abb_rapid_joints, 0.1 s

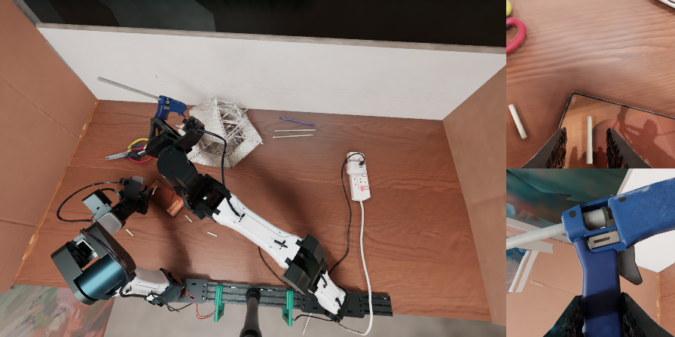R joints 61 125 122 6 27 66, 390 268 411, 84 54 4, 24 -30 -92, 23. L joints 45 99 41 1 46 49, 326 420 59, 77 -23 -59, -29 -96 0, 23. Camera 66 9 914, 40 3 -92, 7 -100 0
T_ROB_R: MoveAbsJ [60.6,124.9,122.2,5.8,27.0,66.4], vmax, fine, tool0;
T_ROB_R: g_MoveTo 23.3;
T_ROB_L: MoveAbsJ [45.0,99.5,40.8,0.7,46.4,48.7], vmax, fine, tool0;
T_ROB_L: g_MoveTo 23.3;

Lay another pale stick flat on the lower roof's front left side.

T_ROB_R: g_MoveTo 0.0;
T_ROB_L: MoveAbsJ [45.7,99.8,37.2,5.1,44.6,45.9], vmax, fine, tool0;
T_ROB_L: g_MoveTo 23.6;
